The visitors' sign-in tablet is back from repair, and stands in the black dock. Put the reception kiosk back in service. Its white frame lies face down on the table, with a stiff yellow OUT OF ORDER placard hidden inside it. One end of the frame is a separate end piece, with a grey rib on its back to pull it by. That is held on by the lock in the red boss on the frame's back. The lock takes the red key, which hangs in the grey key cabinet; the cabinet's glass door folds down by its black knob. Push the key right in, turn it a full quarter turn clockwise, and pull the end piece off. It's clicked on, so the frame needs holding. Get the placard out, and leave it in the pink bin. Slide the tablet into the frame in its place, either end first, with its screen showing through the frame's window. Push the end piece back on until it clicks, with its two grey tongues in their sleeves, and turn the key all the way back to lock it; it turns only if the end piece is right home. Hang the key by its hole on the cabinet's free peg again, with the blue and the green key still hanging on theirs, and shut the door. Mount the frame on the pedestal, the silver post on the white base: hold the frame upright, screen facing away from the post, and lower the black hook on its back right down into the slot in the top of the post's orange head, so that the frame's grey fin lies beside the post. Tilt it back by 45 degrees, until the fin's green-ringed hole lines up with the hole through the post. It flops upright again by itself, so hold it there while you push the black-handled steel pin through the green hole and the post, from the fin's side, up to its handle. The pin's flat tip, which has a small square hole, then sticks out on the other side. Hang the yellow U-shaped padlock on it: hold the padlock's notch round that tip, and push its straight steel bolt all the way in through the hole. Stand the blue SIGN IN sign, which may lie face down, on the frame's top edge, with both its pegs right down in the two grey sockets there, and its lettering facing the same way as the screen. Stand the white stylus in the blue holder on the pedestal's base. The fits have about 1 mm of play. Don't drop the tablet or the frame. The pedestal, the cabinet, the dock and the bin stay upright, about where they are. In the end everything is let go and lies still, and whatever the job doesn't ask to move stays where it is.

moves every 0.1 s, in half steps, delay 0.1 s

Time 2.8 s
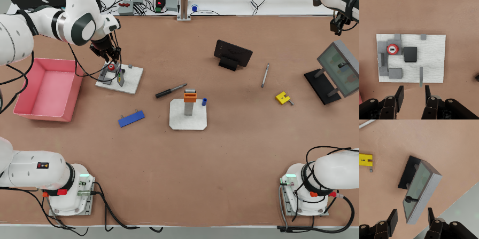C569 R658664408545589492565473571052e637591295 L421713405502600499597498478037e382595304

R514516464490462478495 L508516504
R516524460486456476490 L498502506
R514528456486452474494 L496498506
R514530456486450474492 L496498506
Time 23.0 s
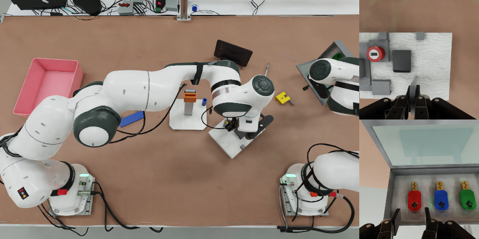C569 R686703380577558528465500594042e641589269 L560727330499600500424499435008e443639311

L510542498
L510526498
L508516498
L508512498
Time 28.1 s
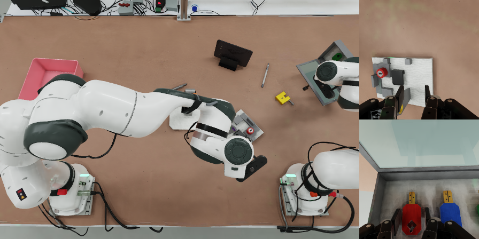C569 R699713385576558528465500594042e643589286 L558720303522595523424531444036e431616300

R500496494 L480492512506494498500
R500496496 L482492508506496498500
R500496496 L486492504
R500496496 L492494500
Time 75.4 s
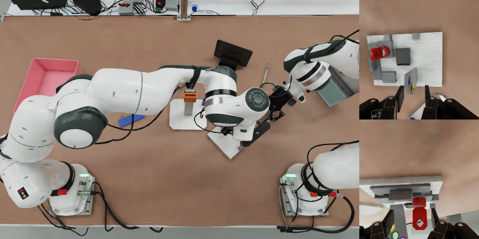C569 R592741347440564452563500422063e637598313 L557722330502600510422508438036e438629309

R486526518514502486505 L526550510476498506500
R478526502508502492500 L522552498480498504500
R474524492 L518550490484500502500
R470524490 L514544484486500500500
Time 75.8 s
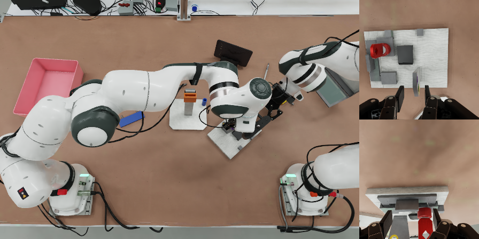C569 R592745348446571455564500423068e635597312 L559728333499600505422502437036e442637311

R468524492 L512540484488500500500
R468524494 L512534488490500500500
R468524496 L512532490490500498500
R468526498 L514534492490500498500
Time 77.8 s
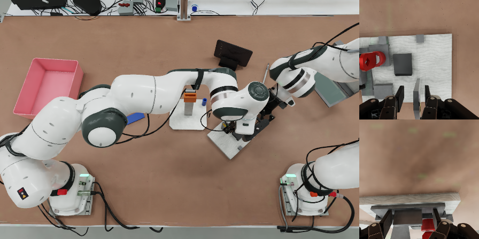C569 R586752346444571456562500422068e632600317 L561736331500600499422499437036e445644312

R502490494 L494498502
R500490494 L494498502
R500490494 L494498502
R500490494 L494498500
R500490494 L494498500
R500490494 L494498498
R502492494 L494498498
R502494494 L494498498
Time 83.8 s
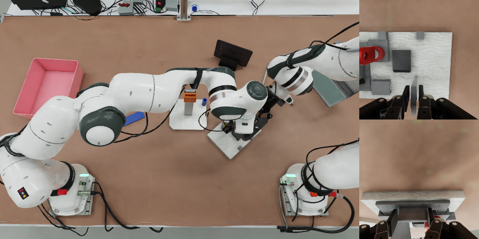C569 R584751347447571454566501425045e632600318 L559736331499600499426499433009e444643312

R502500500500500500460 L500500500500502498492
R502500500500500500460 L500498500500502498492
R502500500500500500460 L500498500500502498492
hold
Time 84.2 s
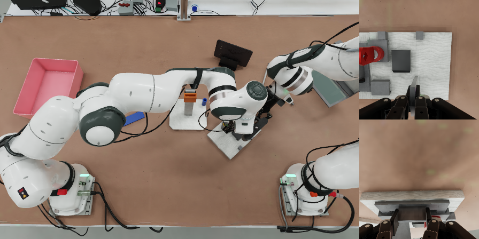C569 R584751347447571454566500425045e632600318 L559736331499600499425499433009e444642312

hold
hold
hold
hold
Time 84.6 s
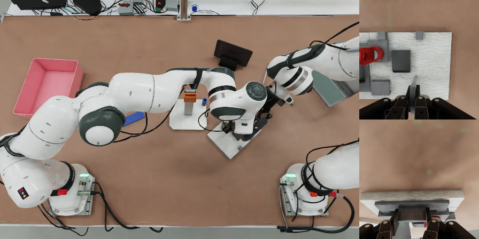C569 R584751347447571454566500425045e632600318 L559736331499600500425499434009e443642312

hold
R510500508 L498498498
R518500514 L494498494
R526500522 L490498492
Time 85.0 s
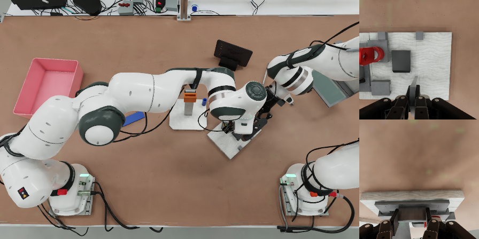C569 R584751347447571454566500425045e632600318 L560736331500600500425500434009e443642313

R530502528 L484498488
R536504534 L478500484
R540506538 L472500480498498506492
R546508544 L466500476498498508492
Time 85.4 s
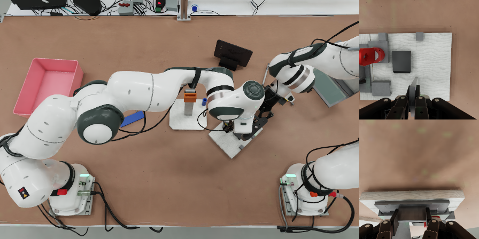C569 R586750348446569452567500426045e632601318 L561736332504600500425503434009e442640313

R552510548504504498490 L462502472498498510492
R560512554506504496490 L456502468498498512492
R564514560506506496490 L452504464498498514492
R570516566508506496490 L452504464498498514492
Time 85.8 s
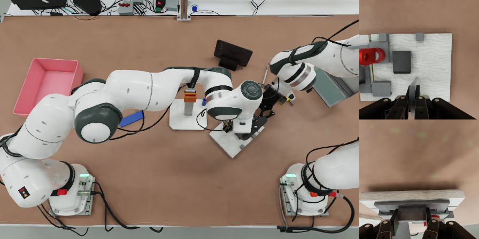C569 R587749349446568449568499427045e633601320 L561736332506600500424505435009e441639314

R576518572510508494490 L450504466498496516492
R572518570508508496490 L454504468498496516492
R548510548504506500490 L470500482498494510492
R524508528 L480498490498494508492
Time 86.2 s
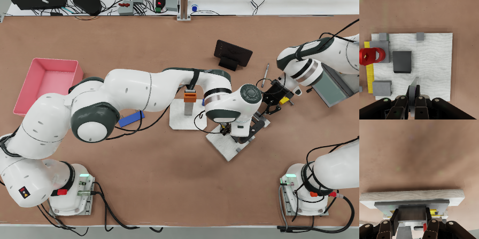C569 R597750357447571454566500425045e635602321 L557736329502600500424502436009e440637314

R506504514 L486498494498494506492
R504500512 L490498496498496504492
R508500514 L494498498
R512500516
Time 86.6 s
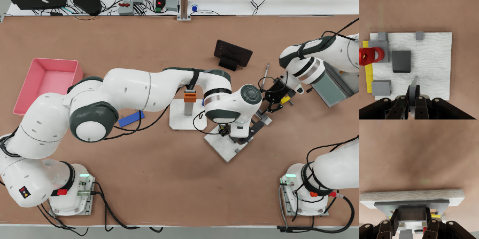C569 R599751360447571454565500424045e636603323 L555736328500600499425499434009e440636314

R512500516
R510500512
R506500508
R502500504
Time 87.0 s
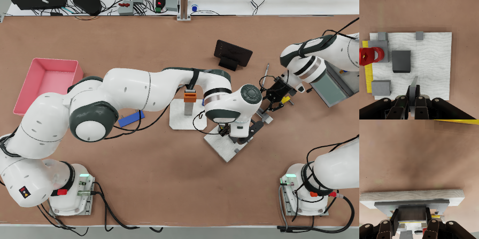C569 R600751361447572454565500424045e637604323 L555736328499600499425499434009e440636314

hold
hold
hold
hold
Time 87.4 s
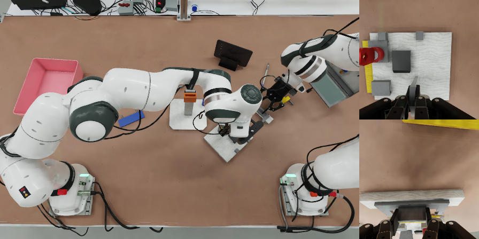C569 R601751361447571454565500424045e637604324 L555736328499600499425499434009e440636314

hold
hold
hold
hold
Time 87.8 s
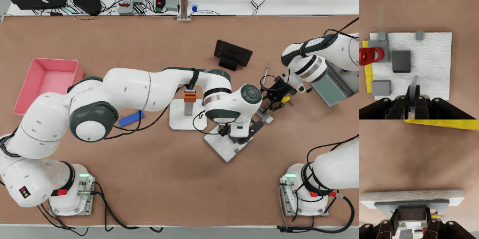C569 R600751361446570454566501425045e637604324 L555736328499600499425499434009e440636314

hold
hold
hold
R502500502500500498518 L502492500
R502500502500500498518 L502484500
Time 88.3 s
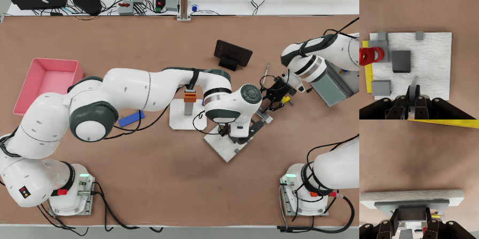C569 R600751361446570454566501425045e637604324 L555736328499600499425499434009e440636314

R502500502500500498518 L502456500
R502502502500502498515 L502428502
R506472504 L484410498502498500492
R510444506 L470402498
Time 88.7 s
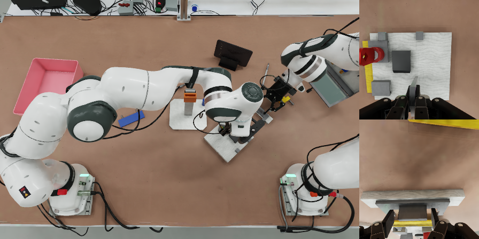C569 R600751362446571454566501425063e637604324 L555730327499600498426498433008e438633313

R510430510502500500500 L442420492502496500492
R510418510504498500500 L418442488502494500492
R510416510506498500500 L402460486502492502492
R508432502 L420476490504494500492
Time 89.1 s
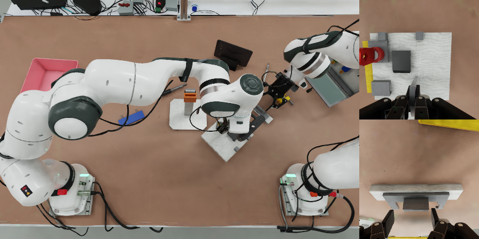C569 R602744365447571454567503426063e638602321 L547719325499600498427498432008e431623312

R506448504510496500500 L422478490504494498492
R504460504512492500500 L422474486504492496492
R504466506516488502500 L416468484502492496492
R502472504514488502500 L434470490504492496492
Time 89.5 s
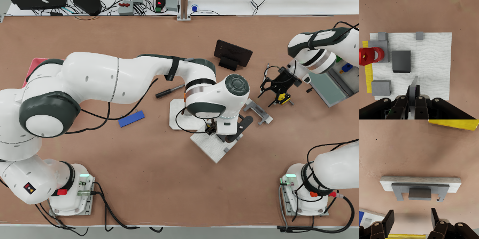C569 R602739367448573456570506428063e638600317 L535716323498600497429496429008e422613311

R500476510520486502494 L430466494504492496492
R498478516524482502494 L428462492506492494492
R496478522528480504494 L422460490504492494492
R494480516524484502500 L438464496506494494492
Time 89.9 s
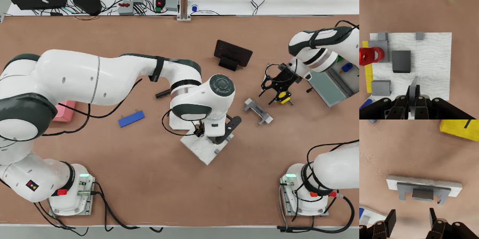C569 R603738370450576459575514435057e638599315 L523713320497600497432496426008e413605306

R494478516524484502500 L434462498506496494492
R496478518526482502500 L432460498506496494492
R496478520528478502500 L424456496504496492492
R496480514524482502500 L440460502506498492492
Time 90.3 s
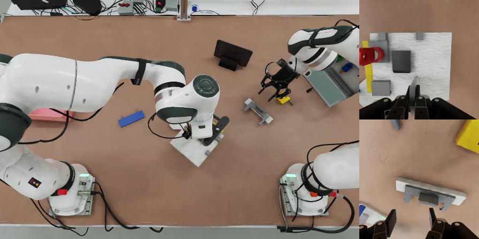C569 R603737374452579463579522443057e638598314 L512710317497600495436494423008e404598298

R496480516524482502495 L436456506508498492492
R496480518526482502495 L434454506510498492492
R496478522530480502495 L426450502508496492492
R496480514524484502500 L446456506510498492492
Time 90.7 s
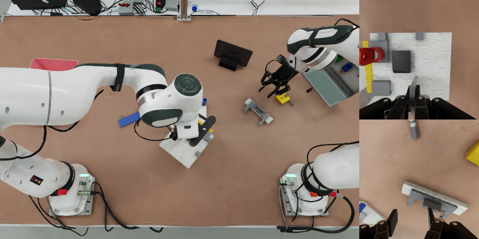C569 R603736378453583468583529453052e637597313 L500707316497600494439494421008e396593286

R494478512524484502500 L442452510512498492492
R494478514524482502500 L438450510510498492492
R494478516528480504500 L428448510508498492492
R494480510522484502500 L442452514508498494492
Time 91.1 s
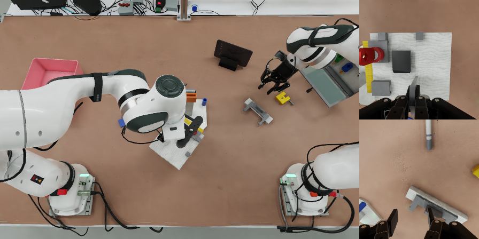C569 R603736381455585473586534463052e637597312 L491705314497600496441495419008e390591273

R494478512524484502495 L438448514510498494492
R494478514526484504495 L436446508508498494492
R494478518530480504495 L428444502506498492492
R492478510524486504500 L444448502506500492492
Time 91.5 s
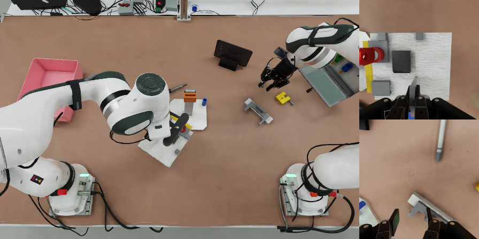C569 R603735386456587479589539477046e637596311 L477702316496600497446495416008e383592260

R490478510524486504500 L440446502506500492492
R490478510526486506500 L436446502506500492492
R490476514528482506500 L428446502504500492492
R488478506522488506500 L448450502504502492492
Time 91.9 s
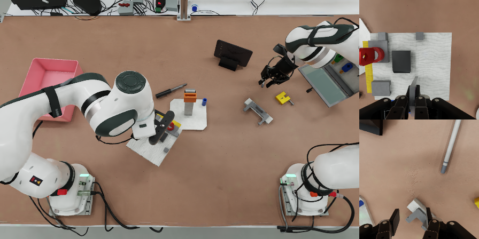C569 R603734389457589484590541490046e637596310 L465700316496600497449496414008e376594250

R486476508524488508494 L446450504504500490492
R484476512526488510494 L442452506504500490492
R486474516528486510494 L430452506504500490492
R486476508524490508500 L446454506504502490492
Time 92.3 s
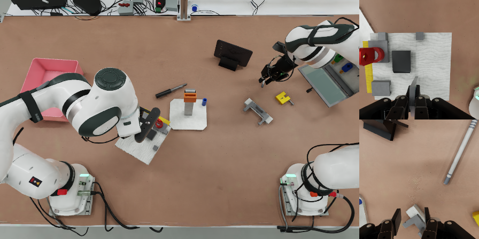C569 R603733393457590489590544502041e637596310 L454697317496600497452496412008e369598242

R488476510524490508500 L442454508504500490492
R488476512526488508500 L438454510506500492492
R488474514528484510500 L428454512504500492492
R488476508524490508500 L446456512506502492492
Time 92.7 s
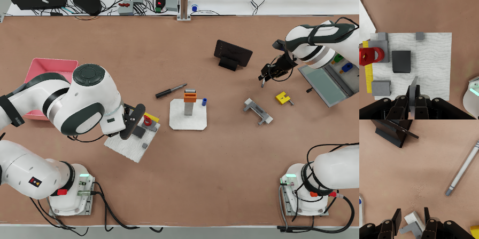C569 R603733397456590495588545515041e636596310 L443695318497600497456496410008e363602235

R490476510524488508495 L438458520508502492492
R490474512526488508495 L430458528508502494492
R492474516528486508495 L416458534508500496492
R492476510522490508500 L432460532508502498492
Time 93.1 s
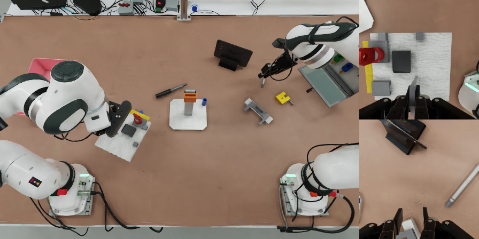C569 R602732400454589500586544526036e636596310 L435694319499600496459496409008e359607230

R494476510524490508500 L430460538510500498492
R494476514526488508500 L424462542510500498492
R494476518528484508500 L412462548510498498492
R494478510522490508500 L428462542508500498492
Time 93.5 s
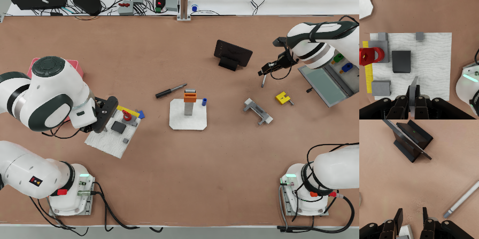C569 R602730403452587507582542540036e636596310 L422694322500600496462496407008e357611225

R494478514522490508500 L426464544508500498492
R492478518524488508500 L424466546508500498492
R492478524528486508500 L412466552508498500492
R492480520524490508500 L428468544508500500492
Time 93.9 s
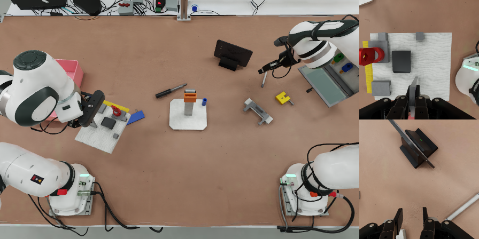C569 R602729406449585511577539551036e637596310 L412693326500600496466496406008e357613222

R492480522524488508500 L426468548508500500492
R492480526526486508500 L422470552510498500492
R492480532528484508500 L412470558510498500492
R492484528522490506500 L428470550510500500492
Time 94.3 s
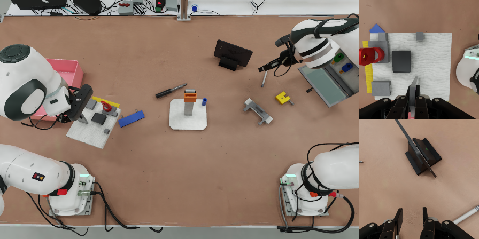C569 R602728408446583515572535560036e637596310 L403693330500600496469496405008e359614221

R492486530522490508500 L428472556510500500492
R492490532524488508500 L424476562510498500492
R492490536528486508500 L414478572510498500492
R492496532522490508500 L428480564508500500492
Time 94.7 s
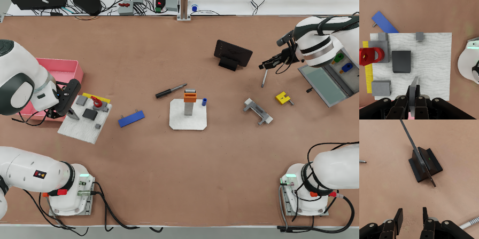C569 R601725412443580520565528571036e638596310 L391693335501600497473498404008e362613221

R492496534522490508500 L426484568506498502492
R490496536522488508500 L422486576
R490492538526486508500 L412490584504498504492
R490494532520490508500 L426488576
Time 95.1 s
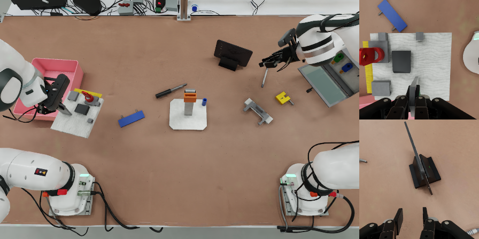C569 R602725415441577524559522578036e638597311 L384694340502600500476500403008e364612221

R490492532520488510500 L422486580500498504492
R488490534522486510500 L418486586500498506492
R488488538526484512500 L406486594500496506492
R488490532522488512500 L420486584500498506492
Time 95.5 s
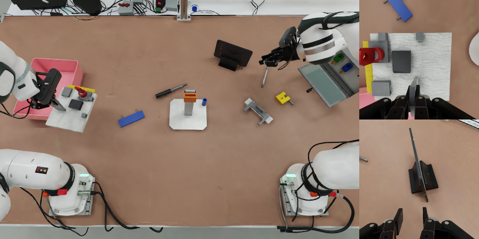C569 R602724419437573527551513585036e639598314 L374696347503600500480501402008e366607228

R488492532522488512500 L416488586500498506492
R488492534522486510500 L410490588500498508492
R488488538526484510500 L402492594502498508492
R488490534520488510500 L412492584502500508492
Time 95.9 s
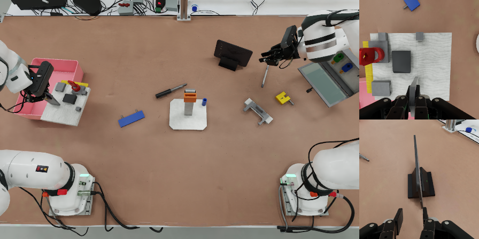C569 R601724422434570528544506590036e640599316 L367697353504600500483501401008e367601235

R488492526514494510500 L410494586500500508492
R488494518508500510500 L406498588500498508492
R488494512506502508500 L398498596500498508492
R488492510504502508500 L410498584500500510492
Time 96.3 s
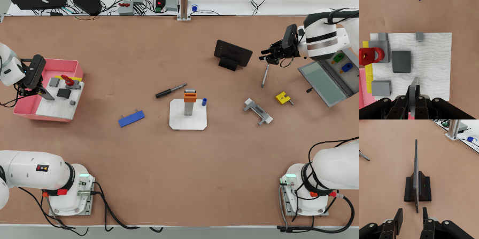C569 R601723424432567529539501592036e641600318 L358698360505600500487501401008e367597244

R488492510504504508500 L406500586500500510492
R492494508502502506500 L404502590500500510492
R496498506 L398502592500498510492
L408500582500500510492
